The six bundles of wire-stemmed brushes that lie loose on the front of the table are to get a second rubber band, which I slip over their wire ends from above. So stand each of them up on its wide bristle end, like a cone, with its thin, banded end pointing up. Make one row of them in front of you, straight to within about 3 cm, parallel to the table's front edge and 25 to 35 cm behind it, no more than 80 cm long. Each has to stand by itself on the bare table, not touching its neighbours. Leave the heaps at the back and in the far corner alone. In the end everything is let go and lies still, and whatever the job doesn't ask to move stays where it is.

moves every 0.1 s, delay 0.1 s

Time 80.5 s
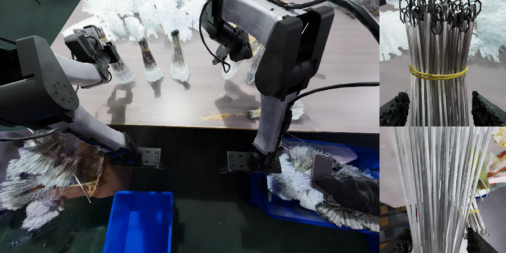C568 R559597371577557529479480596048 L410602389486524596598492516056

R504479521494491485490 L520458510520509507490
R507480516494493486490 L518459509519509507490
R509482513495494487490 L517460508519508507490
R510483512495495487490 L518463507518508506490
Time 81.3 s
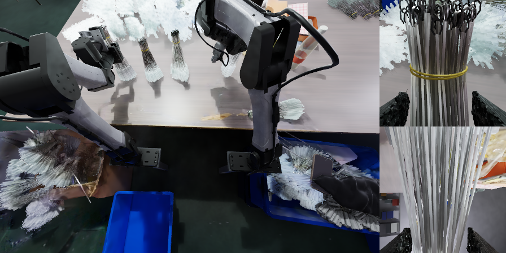C568 R559599379579553530468495594048 L412602391489516598599495511056

R509481508499497489490 L517469504515507505490
R508482507499498489490 L516469504514507504490
R508481503499498490490 L515469503513507504490
R508480501501499491490 L515470503512506504490
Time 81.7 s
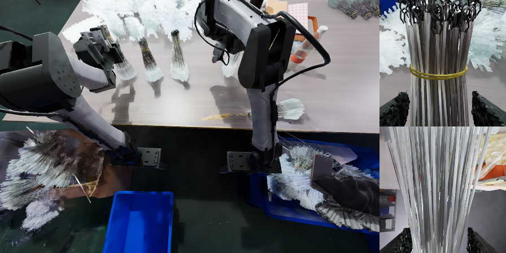C568 R559600382580552531465498594048 L413601391490513599599496510056

R509479498501499492490 L515470503511506503490
R509478498501499492490 L514470503511506503490
R509479498502500492490 L512470502511505503490
R508480498502500493490 L507472501510504503490
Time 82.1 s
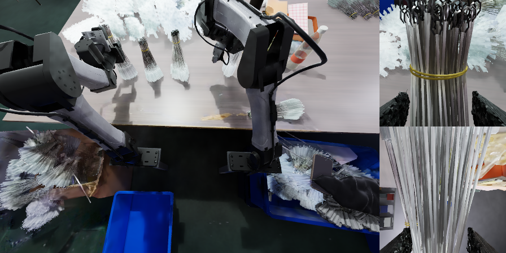C568 R559599382581551531465499594048 L415600392494511599600497507056

R506482498502500494490 L504475501509502503490
R504486498502500496490 L502480500507501502490
R502490498 L500484500505500501490
R501494499 L499488500503499501490
